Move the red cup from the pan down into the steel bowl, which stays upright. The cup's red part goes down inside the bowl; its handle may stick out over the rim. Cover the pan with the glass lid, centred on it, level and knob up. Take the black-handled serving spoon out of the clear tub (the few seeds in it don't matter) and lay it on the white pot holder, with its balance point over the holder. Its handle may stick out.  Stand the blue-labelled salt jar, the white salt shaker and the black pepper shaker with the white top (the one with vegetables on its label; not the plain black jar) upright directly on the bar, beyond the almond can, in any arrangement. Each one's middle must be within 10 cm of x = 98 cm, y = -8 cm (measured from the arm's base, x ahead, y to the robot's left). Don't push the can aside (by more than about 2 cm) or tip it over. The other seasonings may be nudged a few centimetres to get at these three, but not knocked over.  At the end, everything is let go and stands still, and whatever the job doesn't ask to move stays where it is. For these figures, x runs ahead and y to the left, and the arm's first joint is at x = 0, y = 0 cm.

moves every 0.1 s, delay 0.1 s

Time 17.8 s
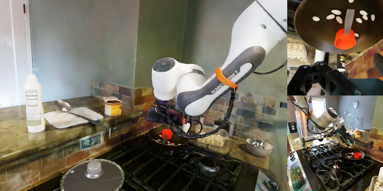C512 R538571431518579559404500529076e603464324

hold
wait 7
R502515511
R505530520
R507542528
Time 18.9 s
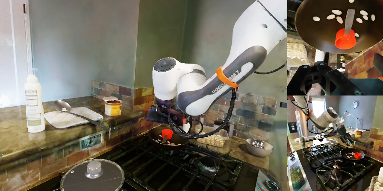C512 R538572432517579559404500528076e603464324

R509548533
R507542531
R503533529
R499526526
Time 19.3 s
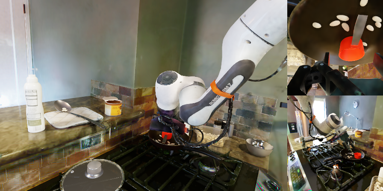C512 R542584438518580558404501528076e597468329

R498522525
R499521524
R500521524
R499516520
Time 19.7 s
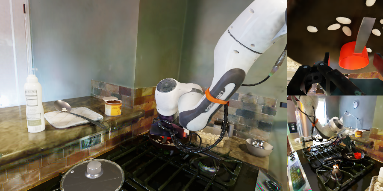C512 R543590442518580558404501528076e592471332

R498510516
R497505512
R496502510
R497502509
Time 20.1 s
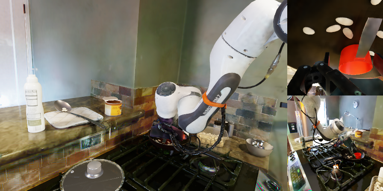C512 R544593445518579558404502528076e589473334

R497502508
R498503507
R498503505
R499502503
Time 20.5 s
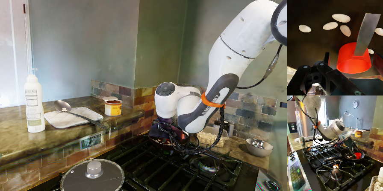C512 R543593446518579559404501528076e588474335

hold
hold
R499499498
R500499498
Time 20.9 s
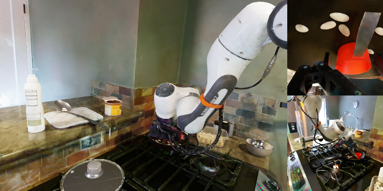C512 R543594447518579559404501528076e588475335

R500499498
R500499498
R500499498
R501499498
R501499499
R501499499
R501498499500501500460
R501498499500501500460
R501498498500501500460
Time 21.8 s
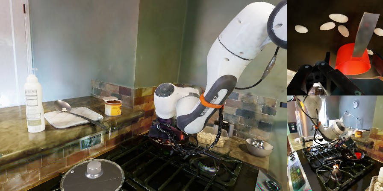C512 R543594447518579559404500529068e588475335

R501498499500500500460
R501498499500500500460
R501498499500500500460
R501486499500500500460
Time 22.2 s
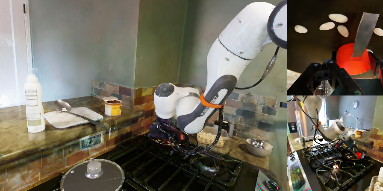C512 R543594447518579559404500529054e588474335

R501475498
R514459496497500499490
R526447493495499498490
R548446489491499498490
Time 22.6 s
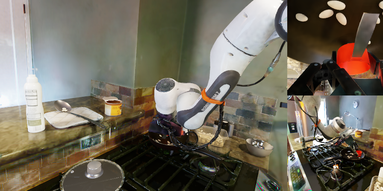C512 R543587448518578559404500529054e592472334

R565450484489498498490
R578465483487498498490
R584478483486497499490
R587493485485497499490
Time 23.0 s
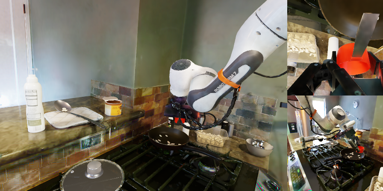C512 R561571448520582554405504529054e607465328

R587503489485497499490
R585511492485496499490
R583514494486496499490
R580516497487496500490
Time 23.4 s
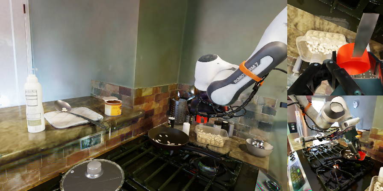C512 R588570447521588543404510528054e619461324

R579517499487496500490
R578517502488495500490
R578517504489495500490
R579518506490495499490
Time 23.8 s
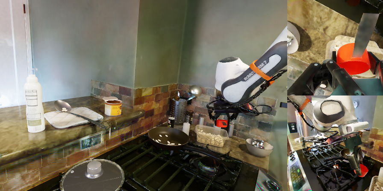C512 R614574446522593531404515524054e624461324

R580520508490495498490
R581522511490495497490
R582523514490495496490
R583523518491495495490
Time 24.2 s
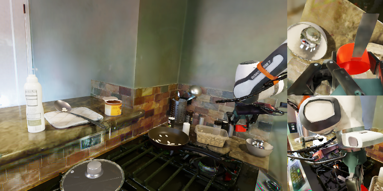C512 R638579444521596521403517519054e625462327

R584524520491495494490
R575526520491496494490
R565528519492496494490
R541522517494497495490
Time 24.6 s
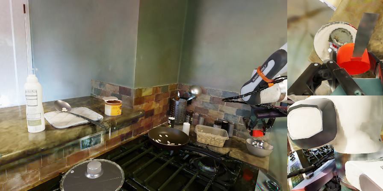C512 R661585445523597513403521514054e622465336

R522515515496497496490
R508508514498498497490
R503503513
R503501511
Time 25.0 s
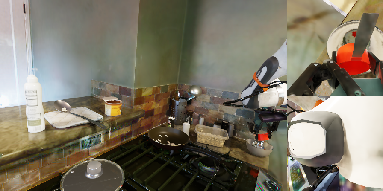C512 R668589447526596509404525511054e619469343

R504500509
R504501507
R504501504
R503501502
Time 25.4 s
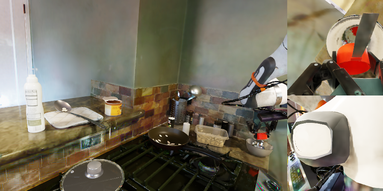C512 R668589449526596509404525511054e618470345

R502501500
hold
R501499498
R501498498
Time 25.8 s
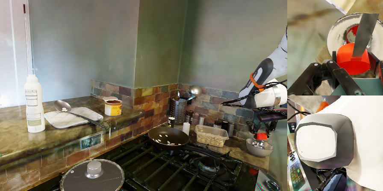C512 R668590450527596509404526510054e618470346

R500498498
R499499499
R498499499
R498499499
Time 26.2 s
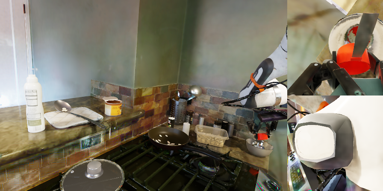C512 R669590450527596509404526511054e618471346

R498499499
R498499499
R497514499
R496529499
R496540499
R499547501
R502542503
R504535504
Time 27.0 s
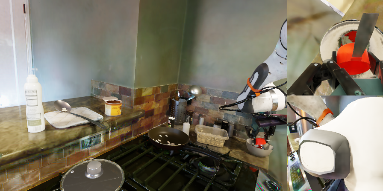C512 R667598448526596507404525510054e616473349

R505522504
R504513505
R503507505
R502504505
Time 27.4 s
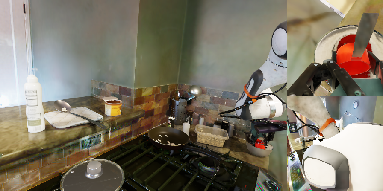C512 R668604448527596507404526510054e615476353

R502504505502499501514
R502504505502499501512
R502504504502500500512
R502503503501500500505
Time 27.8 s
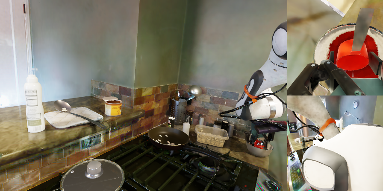C512 R668604449526596508404525510063e615476354

R500503501
R499502500
hold
hold
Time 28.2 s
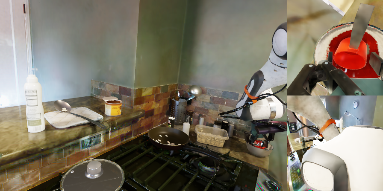C512 R668605449526596509404525510066e616476354

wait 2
R498482500
R496464499
R482446492500498500500
R467433483499495502500
R445436471498493503505
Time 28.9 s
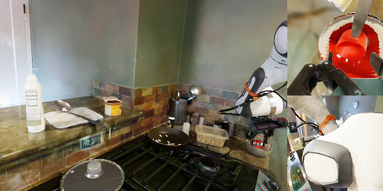C512 R667598452527596511404527508066e616474350

R429445461497491505505
R420457453496490506500
R417465449496490506500
R418470449496490505500
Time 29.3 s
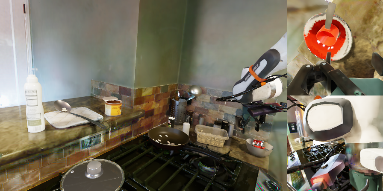C512 R648582447524596512403524497071e620465335

R419472449496489505500
R420474450496489504500
R422476451496489503500
R423479451496489503500
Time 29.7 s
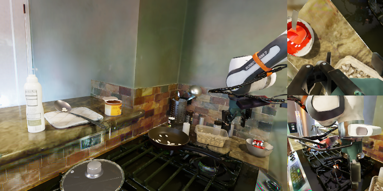C512 R622574437518598511403519484071e626461322

R424481451497489502500
R426484452497489501500
R427487452496489501500
R427489452496489501500
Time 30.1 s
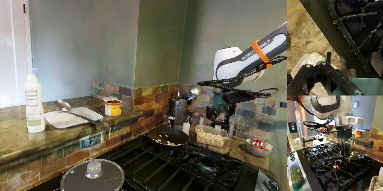C512 R596569427513598511406516471071e628460316

R427491452495489501500
R427493453495489501500
R427494454495489501500
R428493457495489500500
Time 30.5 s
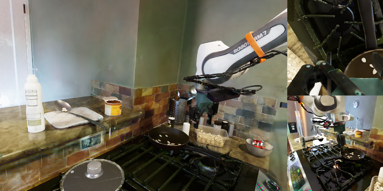C512 R571567415509599510411513457071e627459314

R428493459496490500500
R427494461496490499500
R427496462496490499500
R427497462496490498500
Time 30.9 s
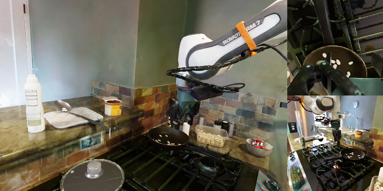C512 R548564402505600508417509445071e623459314

R427497462497490498500
R427496462497489499500
R427495461497489499500
R428494461498489499500
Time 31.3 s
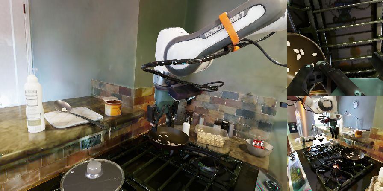C512 R524563390501600507425505434071e614460316

R428493461498489499500
R429494460499489500500
R429494460499489500500
R430495461499489500500
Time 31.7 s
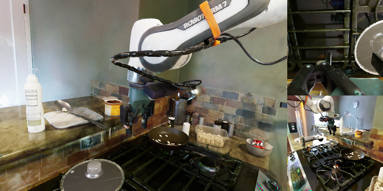C512 R501561377497600506434503425071e604463317

R430496461499488500500
R438502467498489500500
R446508472498489499500
R466509484499493498500
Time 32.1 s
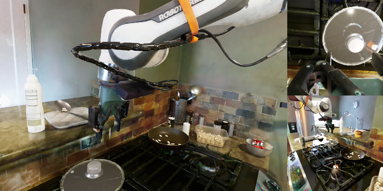C512 R480560365493600505444500417071e594466318

R483506494499496497500
R495502499499498497500
R501498501
R504497500
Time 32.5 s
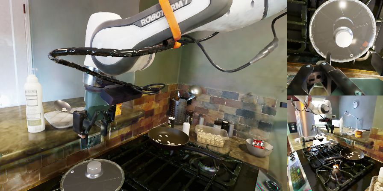C512 R472562362492600504448499415071e588469319

R505497500
R504498501
R503499501
R502500501
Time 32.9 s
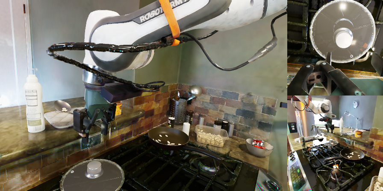C512 R473561362494600503448499415071e588469319

hold
hold
hold
hold
hold
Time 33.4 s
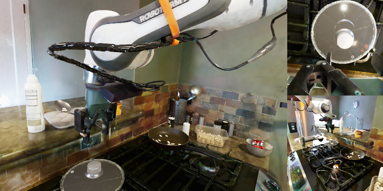C512 R474562362495600503448500415071e588469319

hold
hold
hold
R499518501
R498535502
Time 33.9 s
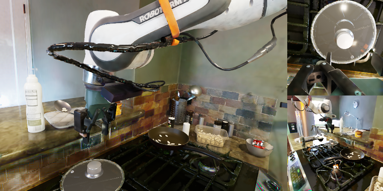C512 R474562362495600503448500414071e587470319

R497549503
R496556504
R497549503
R498539502
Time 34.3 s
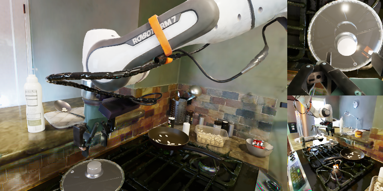C512 R473574363496600503448500415071e583472320

R499529502
R499524501
R499523501
R499524501
